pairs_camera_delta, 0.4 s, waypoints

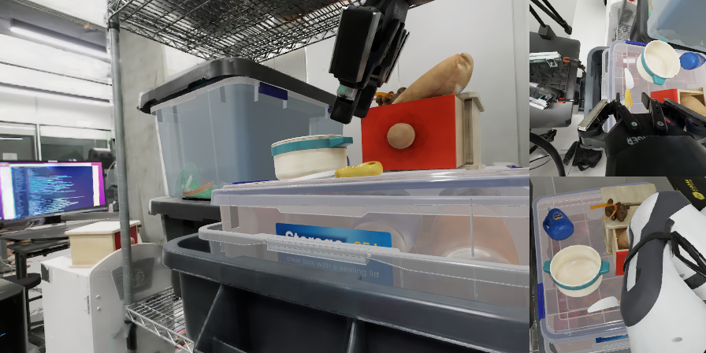R 98 -74 325, -21 87 45, 57 -26 78, 49. Camera 269, -5 -100 -2

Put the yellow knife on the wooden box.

position x=+7 y=-1 z=+2 rotation rx=+1.6 ry=+1.9 rz=+4.6 grip=-1
